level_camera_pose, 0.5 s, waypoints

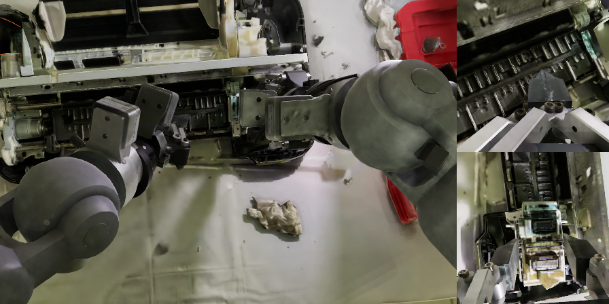R 62 794 165, -34 92 21, -7 -25 97, 45. L -37 825 157, 34 82 47, 92 -18 -35, 0. Camera 869, 2 99 13, 100 -2 0
R515698291466592521493475597045 L491706289534582547592482465000

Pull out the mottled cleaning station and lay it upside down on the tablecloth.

R517686284446584506508498600000 L487698284549570552587465466012
